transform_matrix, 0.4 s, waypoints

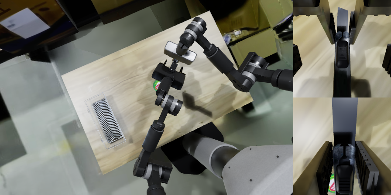R 568 -140 98, 0 0 -100, -91 -42 0, 21. L 548 -99 127, 30 -64 -70, -91 -42 0, 80. Camera 446 165 1169, 6 -6 -100, -64 -77 0
right matrix: 0.420 -0.907 -0.002 0.568 -0.907 -0.420 -0.001 -0.140 0.000 0.002 -1.000 0.098; gripper: 0.021
left matrix: 0.296 -0.905 0.304 0.548 -0.639 -0.425 -0.642 -0.099 0.710 -0.004 -0.704 0.127; gripper: 0.080

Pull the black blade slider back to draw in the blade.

right matrix: 0.422 -0.906 -0.002 0.568 -0.906 -0.422 0.000 -0.141 0.000 0.002 -1.000 0.098; gripper: 0.000
left matrix: 0.294 -0.905 0.307 0.549 -0.642 -0.425 -0.638 -0.100 0.708 -0.010 -0.706 0.124; gripper: 0.053
